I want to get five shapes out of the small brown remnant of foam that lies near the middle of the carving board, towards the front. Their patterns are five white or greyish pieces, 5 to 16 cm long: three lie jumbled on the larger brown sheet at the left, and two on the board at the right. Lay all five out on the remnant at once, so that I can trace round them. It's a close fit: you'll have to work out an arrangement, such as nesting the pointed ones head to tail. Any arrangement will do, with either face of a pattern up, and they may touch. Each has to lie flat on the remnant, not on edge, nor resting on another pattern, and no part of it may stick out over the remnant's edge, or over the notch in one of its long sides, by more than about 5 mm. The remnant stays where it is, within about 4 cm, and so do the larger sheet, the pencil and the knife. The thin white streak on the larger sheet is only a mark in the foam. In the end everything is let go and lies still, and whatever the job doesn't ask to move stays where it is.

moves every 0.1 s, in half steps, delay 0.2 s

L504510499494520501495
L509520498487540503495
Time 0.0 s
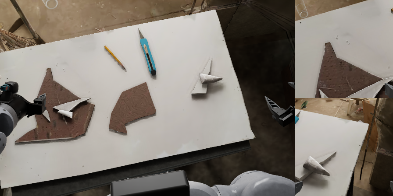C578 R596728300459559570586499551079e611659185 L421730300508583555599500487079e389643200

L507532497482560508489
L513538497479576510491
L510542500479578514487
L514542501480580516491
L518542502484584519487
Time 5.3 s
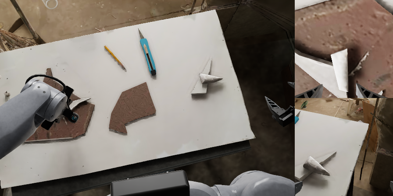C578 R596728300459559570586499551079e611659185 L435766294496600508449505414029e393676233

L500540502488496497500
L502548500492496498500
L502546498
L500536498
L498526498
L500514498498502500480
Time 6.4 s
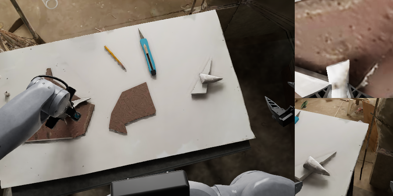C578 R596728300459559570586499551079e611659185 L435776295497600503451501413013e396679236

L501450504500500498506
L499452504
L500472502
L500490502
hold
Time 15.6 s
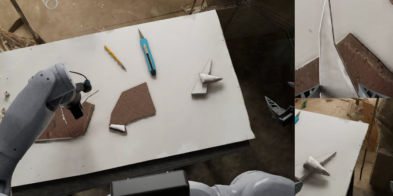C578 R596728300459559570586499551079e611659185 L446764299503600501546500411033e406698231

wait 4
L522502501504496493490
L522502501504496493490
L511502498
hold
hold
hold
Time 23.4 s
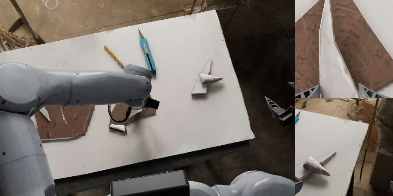C578 R596728300459559570586499551079e611659185 L496775297500600500595499470033e436660282

L500516500
L500506500
L500504500502500500514
L500504500502500500506
hold
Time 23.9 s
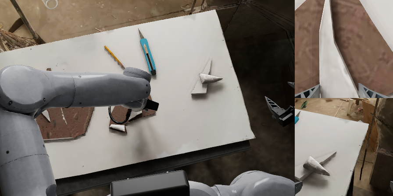C578 R596728300459559570586499551079e611659185 L496778297501600500596499471036e437663282

hold
hold
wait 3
L500474500
L500450500
L478430507500532500500
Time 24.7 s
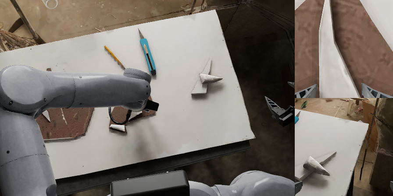C578 R596728300459559570586499551079e611659185 L495777296500600500596500471039e436661282

L453426508500564500500
L418450511502574500500
L396474508500578500500
L376492503498576502500
L370496504500574502500e456436468
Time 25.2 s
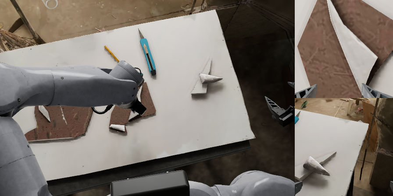C578 R596728300459559570586499551079e611659185 L482764298501600500566500425039e427648279

L358498502500580502500e473422472
L350494504499584504500e482422471
L348494503499584504494
L352494504499580506494
L359498506501574504500
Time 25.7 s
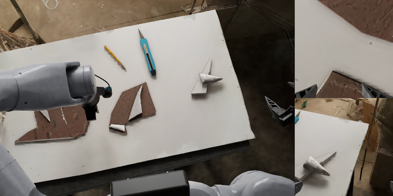C578 R596728300459559570586499551079e611659185 L452765299502600500500500400036e419636272

L367500508502574502500
L370502504499570504500
L375504509502568502500
L404506508502550502500
L427504504502532502500
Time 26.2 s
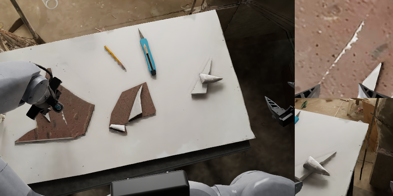C578 R596728300459559570586499551079e611659185 L421765300501600499433500425033e416630268

L467502503500516500500
L483500502
hold
hold
hold
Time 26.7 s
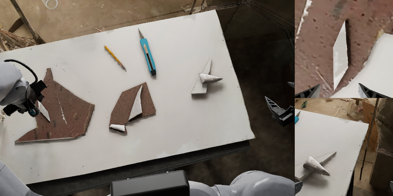C578 R596728300459559570586499551079e611659185 L412766300500600499423500436033e414631267

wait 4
L508522492
L516544481502502500500
L516556481
L514558485
L505544495
L503530497
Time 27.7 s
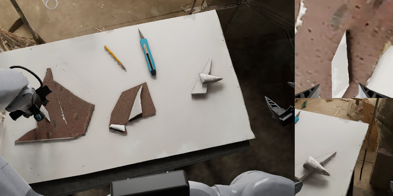C578 R596728300459559570586499551079e611659185 L414776298500600500424500435033e414636269

L502514502500502500476
L502506502500502500476
L502500502502502500487
L502500502502500500494
L502478502500500500494
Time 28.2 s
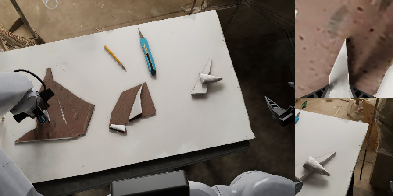C578 R596728300459559570586499551079e611659185 L414780297500600500423500436016e415640270

L500456502500500500494
L500448502500500500504
L500452500
L500472500
L498490500
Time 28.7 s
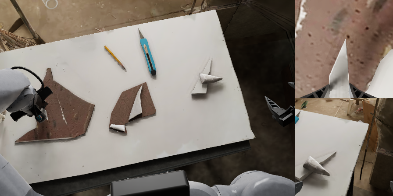C578 R596728300459559570586499551079e611659185 L414771297500600500423500436016e415635268

hold
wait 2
L516480501500512500500
L530462505500524500500
L570464516502546500500
L602476520502562500500
